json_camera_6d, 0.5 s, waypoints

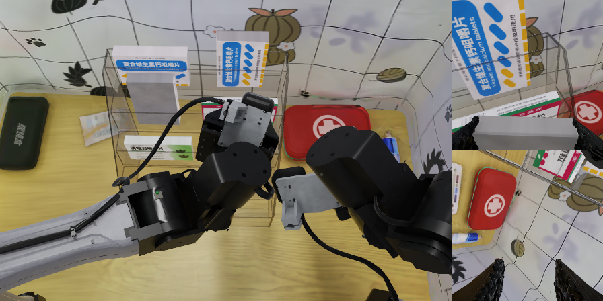R 152 5 585, -6 -35 93, -34 -87 -35, 39. L 32 -52 633, 27 -69 67, 94 33 -5, 62. Camera 869, 1 -45 -89
{"right": {"position": [0.152, 0.005, 0.585], "rotation": [-0.937, 0.342, 0.071, -0.344, -0.871, -0.350], "gripper": 0.039}, "left": {"position": [0.032, -0.052, 0.633], "rotation": [0.185, -0.641, -0.745, 0.944, 0.327, -0.047], "gripper": 0.062}}

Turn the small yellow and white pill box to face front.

{"right": {"position": [0.068, 0.029, 0.604], "rotation": [-0.704, 0.673, 0.225, -0.695, -0.590, -0.410], "gripper": 0.038}, "left": {"position": [0.029, -0.022, 0.619], "rotation": [0.457, -0.770, -0.445, 0.604, 0.636, -0.481], "gripper": 0.058}}
